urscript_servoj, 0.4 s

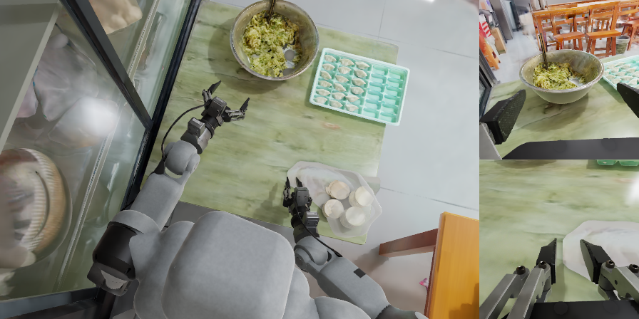R joints -50 38 -45 108 51 5 33, 386 -68 57, 73 38 -56, 41 -91 -8, 31. L joints 77 -77 -29 -114 -11 21 4, 539 208 238, 95 -14 -28, -15 -99 -1, 100. Camera 45 3 1438, 24 8 -97, 39 -92 2
servoj([-0.8753, 0.6701, -0.7797, 1.8790, 0.8897, 0.0864, 0.5809]) # right
rq_move(175) # right
servoj([1.3499, -1.3499, -0.5074, -1.9841, -0.1863, 0.3611, 0.0734]) # left
rq_move(0) # left

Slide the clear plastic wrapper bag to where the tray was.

servoj([-0.8600, 0.7310, -0.7841, 1.7713, 0.8965, 0.1029, 0.5265]) # right
rq_move(178) # right
